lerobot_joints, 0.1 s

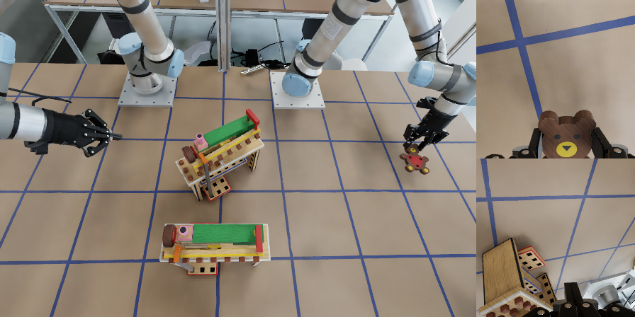R joints 70 -76 84 -65 -67 59, 494 -294 273, -37 53 -76, -93 -18 32, 0. L joints -25 -104 -116 -45 75 -105, 397 763 91, 25 -4 -97, 17 99 0, 50. Camera 869 24 809, -50 5 -87, 2 100 4
{"right_j1.pos": 70.5, "right_j2.pos": -75.6, "right_j3.pos": 84.4, "right_j4.pos": -64.8, "right_j5.pos": -67.4, "right_j6.pos": 58.7, "right_grip.pos": 0, "left_j1.pos": -24.8, "left_j2.pos": -104.1, "left_j3.pos": -116.5, "left_j4.pos": -44.9, "left_j5.pos": 75.3, "left_j6.pos": -105.1, "left_grip.pos": 57}

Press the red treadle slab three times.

{"right_j1.pos": 71.0, "right_j2.pos": -78.2, "right_j3.pos": 88.7, "right_j4.pos": -69.2, "right_j5.pos": -65.7, "right_j6.pos": 62.9, "right_grip.pos": 0, "left_j1.pos": -25.2, "left_j2.pos": -100.9, "left_j3.pos": -116.7, "left_j4.pos": -47.7, "left_j5.pos": 75.4, "left_j6.pos": -105.5, "left_grip.pos": 11}
